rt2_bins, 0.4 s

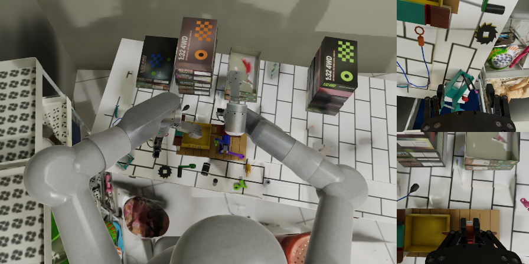R 585 -62 178, 51 -2 -86, -7 -100 -2, 11. L 457 195 162, -3 21 -98, -99 -10 1, 65. Camera 68 54 1236, 38 -1 -93, 2 -100 2

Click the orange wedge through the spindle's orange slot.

0 128 127 123 126 128 126 255 128 128 128 128 128 128 14
